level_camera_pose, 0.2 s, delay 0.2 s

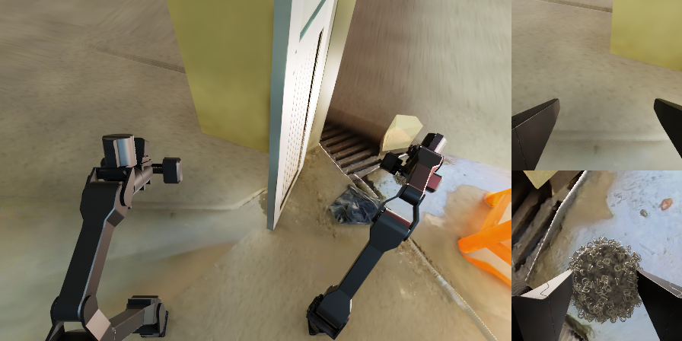R 547 837 550, 27 89 37, 82 0 -58, 52. L -269 611 438, 0 63 78, 100 1 0, 86. Camera 908, 1 83 56, 100 -1 0
R637709387527589537582500442052 L433653359500563578600501500086

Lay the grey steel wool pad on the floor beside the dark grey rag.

R609708389510590542597500477034
